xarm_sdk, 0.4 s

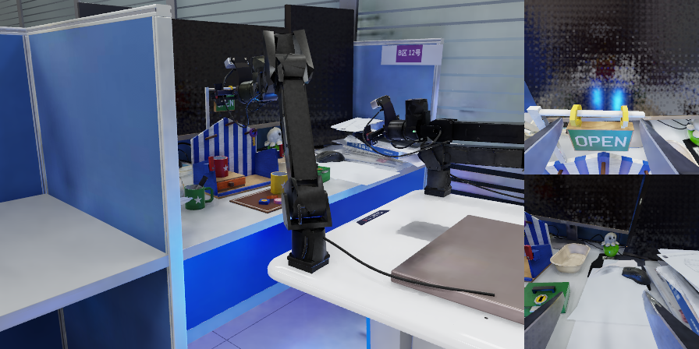R 246 -313 160, 99 -8 -10, -6 -98 16, 88. L 535 8 271, 99 -9 -13, -9 -100 0, 88. Camera -442 910 365, 65 -71 -25, -74 -68 0
right.set_servo_cartesian([245.9, -313.3, 159.7, 122.5, -78.8, 53.6])
right.set_gripper_position(850)
left.set_servo_cartesian([535.0, 7.9, 270.6, 178.3, -82.8, -3.3])
left.set_gripper_position(850)

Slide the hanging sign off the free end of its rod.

right.set_servo_cartesian([245.9, -313.3, 159.7, 122.4, -78.8, 53.7])
left.set_servo_cartesian([534.3, 5.4, 271.6, 178.2, -82.8, -3.2])
left.set_gripper_position(570)
